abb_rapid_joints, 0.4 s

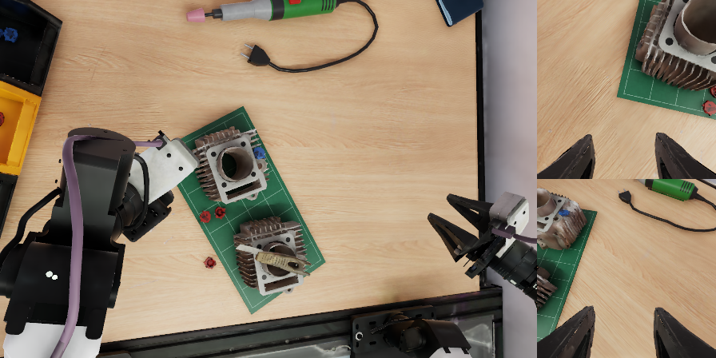R joints -11 54 50 -48 -36 -38, 255 -253 220, 60 48 -64, 63 -78 1, 41. L joints -12 83 58 -39 19 31, 319 177 140, 35 -40 -85, -75 -66 0, 40. Camera 306 207 714, 0 -33 -94, -2 -94 33
T_ROB_R: MoveAbsJ [-10.8,53.9,49.8,-48.3,-35.7,-37.5], vmax, fine, tool0;
T_ROB_R: g_MoveTo 41.3;
T_ROB_L: MoveAbsJ [-11.8,82.7,58.1,-38.6,19.2,31.3], vmax, fine, tool0;
T_ROB_L: g_MoveTo 39.7;

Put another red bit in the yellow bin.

T_ROB_R: g_MoveTo 42.2;
T_ROB_L: MoveAbsJ [-21.4,77.2,47.3,-30.4,17.9,25.4], vmax, fine, tool0;
